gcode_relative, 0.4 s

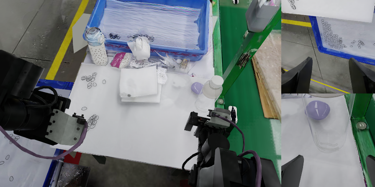R 432 -233 52, 99 -1 -16, -1 -100 0, 86. L 244 205 257, 39 -10 -92, -92 4 -39, 50. Camera 91 -73 728, 49 12 -87, 23 -97 0

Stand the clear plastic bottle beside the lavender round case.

T1 G91 G1 X-23.3 Y0.3 Z20.7 A-0.1 B-0.4 C0.0 S87.0
T2 G91 G1 X0.0 Y0.0 Z0.0 A0.0 B0.0 C0.0 S51.2
